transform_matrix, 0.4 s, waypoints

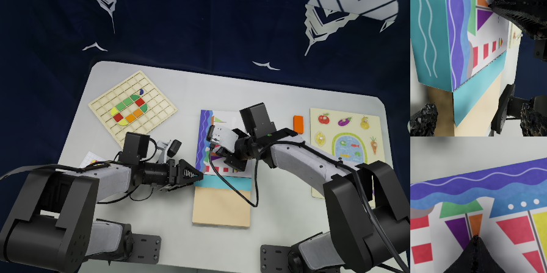R 270 -8 48, 13 57 -81, 98 -22 0, 0. L 188 59 54, 9 -90 -43, 0 -43 90, 70. Camera -13 22 793, 41 2 -91, 8 -100 1
right matrix: 0.177 0.976 0.127 0.270 0.790 -0.218 0.573 -0.008 0.587 -0.002 -0.810 0.048; gripper: 0.000
left matrix: 0.996 -0.004 0.091 0.188 0.081 -0.431 -0.899 0.059 0.043 0.902 -0.429 0.054; gripper: 0.070

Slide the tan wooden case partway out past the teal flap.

right matrix: 0.211 0.972 0.105 0.266 0.811 -0.235 0.536 -0.018 0.546 -0.028 -0.838 0.035
left matrix: 0.997 0.034 0.066 0.183 0.074 -0.402 -0.913 0.055 -0.004 0.915 -0.404 0.057
